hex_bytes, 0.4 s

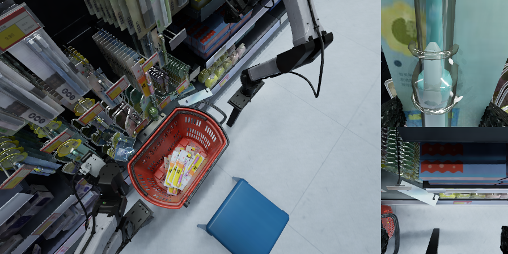R 165 509 659, -37 88 32, 66 0 76, 94. L -367 694 140, -75 27 60, 63 3 78, 57. Camera 1239, 0 93 36, 100 0 0

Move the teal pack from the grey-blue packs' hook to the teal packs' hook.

8008008008008008000008E78368097F38457BAD2E
